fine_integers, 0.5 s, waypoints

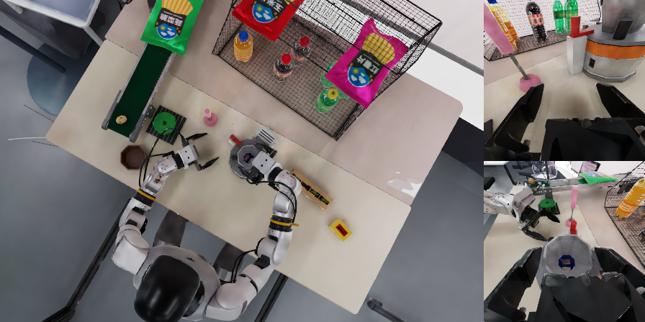R 383 -5 119, 16 84 -52, 98 -19 0, 82. L 360 125 32, 79 -54 -29, -58 -81 -8, 82. Camera 263 -42 1268, 8 4 -100, 47 -88 0
38273,-492,11899,-17750,-14694,-9893,8180,35953,12539,3225,21737,-7687,16475,8180

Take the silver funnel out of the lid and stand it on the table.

38191,-248,11593,-17704,-14764,-9843,4234,35954,12540,3227,21737,-7686,16476,8180
